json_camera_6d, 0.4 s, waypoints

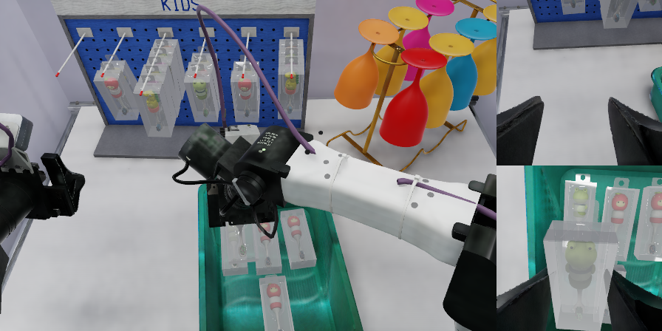R -16 88 687, -12 16 98, 99 -8 13, 48. L -301 17 630, 14 -57 81, 99 6 -12, 66. Camera 751, -4 -65 -76
{"right": {"position": [-0.016, 0.088, 0.687], "rotation": [-0.095, -0.984, 0.148, 0.989, -0.076, 0.130], "gripper": 0.048}, "left": {"position": [-0.301, 0.017, 0.630], "rotation": [-0.018, -0.821, -0.571, 0.990, 0.063, -0.122], "gripper": 0.066}}

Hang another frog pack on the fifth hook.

{"right": {"position": [-0.013, 0.002, 0.698], "rotation": [-0.042, -0.979, -0.201, 0.985, -0.075, 0.158], "gripper": 0.035}, "left": {"position": [-0.301, 0.017, 0.630], "rotation": [-0.013, -0.822, -0.569, 0.990, 0.068, -0.122], "gripper": 0.066}}
